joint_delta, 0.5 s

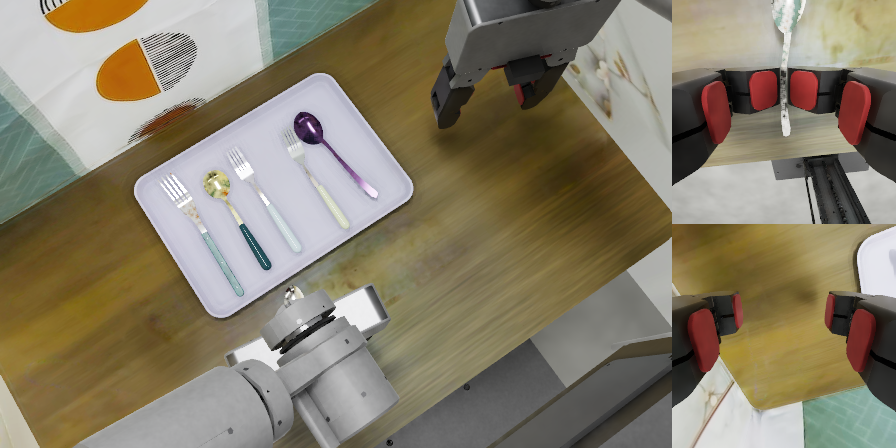R joints 38 107 81 60 -162 -69 21, 442 -293 112, 0 0 -100, 35 94 0, 106. L joints -59 105 -162 106 31 54 -82, 285 119 44, 0 -1 -100, -19 -98 1, 2. Camera 222 128 1032, 20 -14 -97, -56 -83 0

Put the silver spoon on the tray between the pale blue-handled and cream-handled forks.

R498502501498500501500499 L518484520442495535543498
